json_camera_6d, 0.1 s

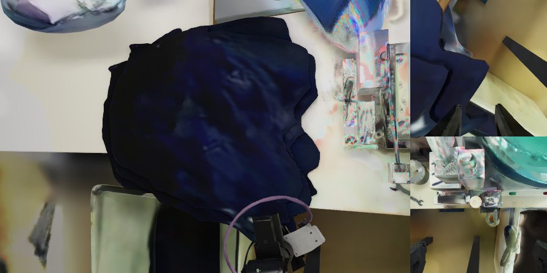R 642 208 325, 33 -41 85, 93 -1 -37, 90. L 213 273 762, 40 7 91, 50 82 -28, 27. Camera 875, -38 -8 -92
{"right": {"position": [0.642, 0.208, 0.325], "rotation": [-0.155, -0.914, -0.376, 0.930, -0.007, -0.368], "gripper": 0.090}, "left": {"position": [0.213, 0.273, 0.762], "rotation": [0.764, -0.573, -0.296, 0.503, 0.817, -0.281], "gripper": 0.027}}

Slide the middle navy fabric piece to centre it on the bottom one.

{"right": {"position": [0.642, 0.208, 0.325], "rotation": [-0.155, -0.914, -0.376, 0.930, -0.007, -0.367], "gripper": 0.090}, "left": {"position": [0.211, 0.279, 0.760], "rotation": [0.770, -0.578, -0.268, 0.514, 0.812, -0.275], "gripper": 0.028}}
